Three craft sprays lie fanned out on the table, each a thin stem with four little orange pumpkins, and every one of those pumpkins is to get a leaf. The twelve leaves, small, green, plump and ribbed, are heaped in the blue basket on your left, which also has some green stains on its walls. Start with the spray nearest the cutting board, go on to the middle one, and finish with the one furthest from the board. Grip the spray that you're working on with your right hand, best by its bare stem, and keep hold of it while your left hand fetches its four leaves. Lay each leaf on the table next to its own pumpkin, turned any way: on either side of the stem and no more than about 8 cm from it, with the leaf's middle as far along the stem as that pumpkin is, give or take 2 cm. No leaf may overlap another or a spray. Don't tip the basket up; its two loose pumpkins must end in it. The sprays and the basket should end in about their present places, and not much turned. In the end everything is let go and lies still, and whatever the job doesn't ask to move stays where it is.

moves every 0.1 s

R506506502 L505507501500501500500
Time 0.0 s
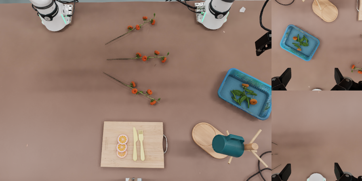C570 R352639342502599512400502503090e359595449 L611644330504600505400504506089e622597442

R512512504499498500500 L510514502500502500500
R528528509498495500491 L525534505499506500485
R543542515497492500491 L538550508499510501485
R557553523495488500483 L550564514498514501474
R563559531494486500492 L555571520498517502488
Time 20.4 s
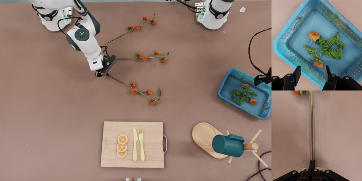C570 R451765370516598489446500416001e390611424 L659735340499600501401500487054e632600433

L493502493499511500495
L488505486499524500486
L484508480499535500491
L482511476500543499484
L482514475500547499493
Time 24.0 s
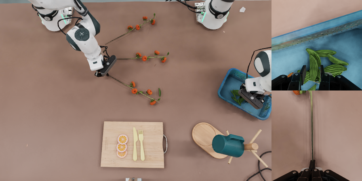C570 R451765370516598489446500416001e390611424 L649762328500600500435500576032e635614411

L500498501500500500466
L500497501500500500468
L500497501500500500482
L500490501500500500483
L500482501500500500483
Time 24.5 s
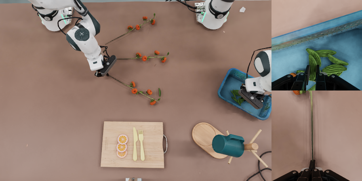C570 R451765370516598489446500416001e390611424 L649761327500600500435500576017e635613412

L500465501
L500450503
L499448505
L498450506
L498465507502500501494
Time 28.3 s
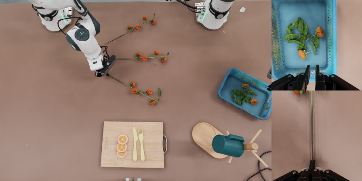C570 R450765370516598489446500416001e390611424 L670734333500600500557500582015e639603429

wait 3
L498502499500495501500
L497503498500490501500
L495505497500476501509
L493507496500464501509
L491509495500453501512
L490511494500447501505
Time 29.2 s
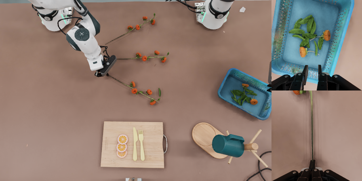C570 R450765370516598489446500416001e390611424 L669735333500600501525499597026e639603428

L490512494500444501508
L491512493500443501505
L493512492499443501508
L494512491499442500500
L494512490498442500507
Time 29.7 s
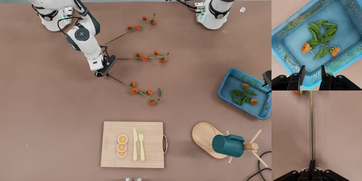C570 R450765370516598489446500416001e390611424 L666736333500600502462498592036e637604427

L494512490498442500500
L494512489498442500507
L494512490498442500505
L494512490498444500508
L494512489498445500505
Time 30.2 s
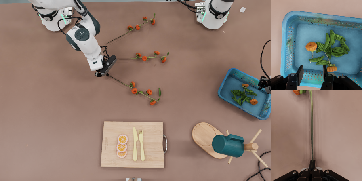C570 R450765370516598489446500416001e390611424 L664738332500600502410499544044e636605425

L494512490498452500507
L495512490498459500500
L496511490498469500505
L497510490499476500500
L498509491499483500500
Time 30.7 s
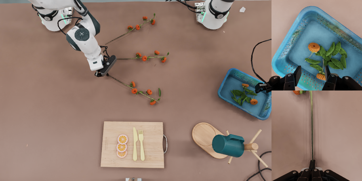C570 R450765370516598489446500416001e390611424 L662741331500600502400500495053e635605423

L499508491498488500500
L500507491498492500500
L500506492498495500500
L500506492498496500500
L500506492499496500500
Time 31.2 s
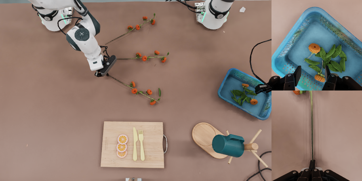C570 R450765370516598489446500416001e390611424 L662741330499600501401500489053e634606423

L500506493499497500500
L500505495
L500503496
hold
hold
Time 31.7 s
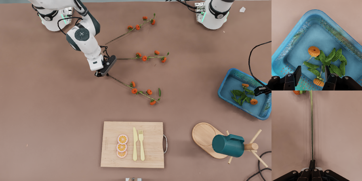C570 R450765370516598489446500416001e390611424 L662743328500600500401500487053e634607421

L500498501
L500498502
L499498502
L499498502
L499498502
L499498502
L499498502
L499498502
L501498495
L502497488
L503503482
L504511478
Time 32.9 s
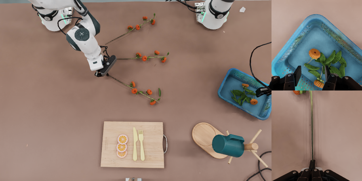C570 R450765370516598489446500416001e390611424 L662741326500600499401500487053e634607420

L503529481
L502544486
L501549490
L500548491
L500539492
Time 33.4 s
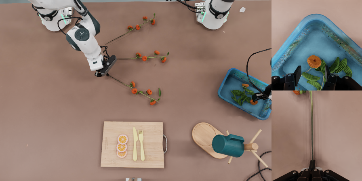C570 R450765370516598489446500416001e390611424 L663752324500600501401500486053e635613413

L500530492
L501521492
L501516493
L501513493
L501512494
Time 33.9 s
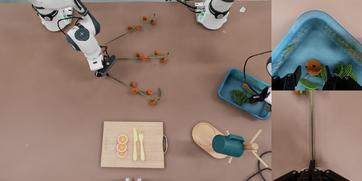C570 R450765370516598489446500416001e390611424 L663759323500600501401500486053e636616409

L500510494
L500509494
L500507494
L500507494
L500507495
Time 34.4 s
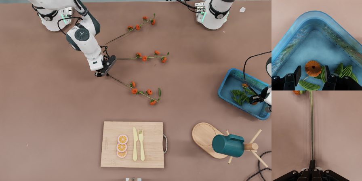C570 R450765370516598489446500416001e390611424 L663760323500600501401500486053e636617408

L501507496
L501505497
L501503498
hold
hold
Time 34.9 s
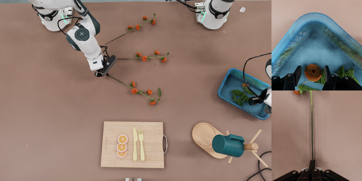C570 R450765370516598489446500416001e390611424 L663762322499600500401499487053e637618407

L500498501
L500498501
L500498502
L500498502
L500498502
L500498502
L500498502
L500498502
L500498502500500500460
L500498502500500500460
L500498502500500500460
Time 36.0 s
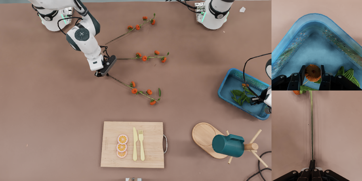C570 R450765370516598489446500416001e390611424 L663762321499600500401499487034e637618407

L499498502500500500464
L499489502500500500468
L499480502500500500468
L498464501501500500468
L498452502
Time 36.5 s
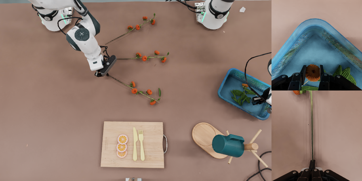C570 R450765370516598489446500416001e390611424 L663757320499600499401499487032e637616409

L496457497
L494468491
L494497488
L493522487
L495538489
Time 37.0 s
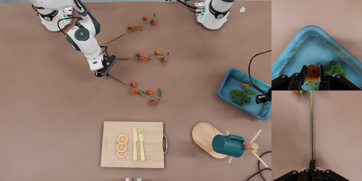C570 R450765370516598489446500416001e390611424 L661748319498600499401498488032e635613413

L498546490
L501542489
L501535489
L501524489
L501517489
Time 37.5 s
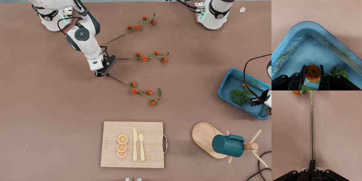C570 R450765370516598489446500416001e390611424 L660759319498600501401499489032e636618407

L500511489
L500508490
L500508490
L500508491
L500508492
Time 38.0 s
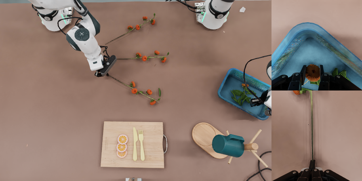C570 R450765370516598489446500416001e390611424 L661759318499600501401499488032e636619406

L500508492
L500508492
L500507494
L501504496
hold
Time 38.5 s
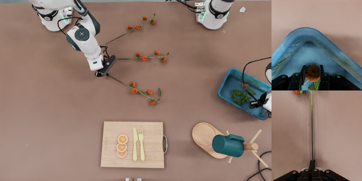C570 R450765370516598489446500416001e390611424 L660762316499600500401499487032e636621404

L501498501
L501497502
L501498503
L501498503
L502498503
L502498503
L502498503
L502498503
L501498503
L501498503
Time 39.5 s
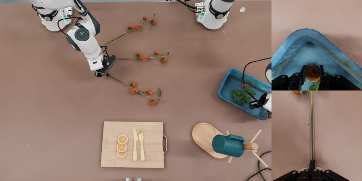C570 R450765370516598489446500416001e390611424 L661762316499600500401499487032e636621404

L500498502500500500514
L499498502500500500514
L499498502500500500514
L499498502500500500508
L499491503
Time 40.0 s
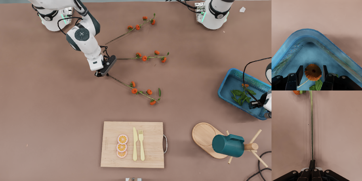C570 R450765370516598489446500416001e390611424 L661761316500600500401500487045e636620405

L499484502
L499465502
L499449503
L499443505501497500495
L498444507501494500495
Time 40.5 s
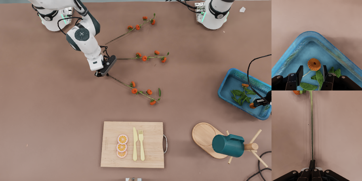C570 R450765370516598489446500416001e390611424 L661748315500600500401500485043e635615410

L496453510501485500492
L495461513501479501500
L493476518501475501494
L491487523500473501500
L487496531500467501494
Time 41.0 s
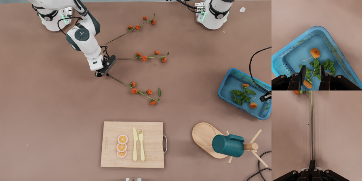C570 R450765370516598489446500416001e390611424 L659735321500600500410500457034e632607420

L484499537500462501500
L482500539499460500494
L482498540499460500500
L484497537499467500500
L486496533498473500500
